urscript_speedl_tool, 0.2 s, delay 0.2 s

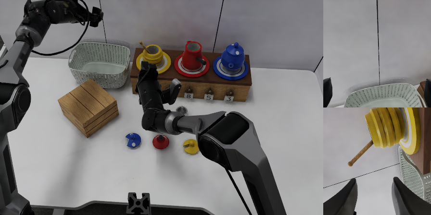R -54 714 694, -19 11 98, -26 95 -16, 37. L -236 593 826, 24 56 80, 95 5 -32, 99. Camera 891, 0 79 61, 100 0 0

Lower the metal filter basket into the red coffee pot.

speedl(in_tool([0.016, 0.056, -0.060, -0.36, -0.26, -1.17]), a=5) # right
rq_move(158) # right
speedl(in_tool([0.000, 0.000, 0.000, 0.00, 0.00, 0.00]), a=5) # left
rq_move(1) # left
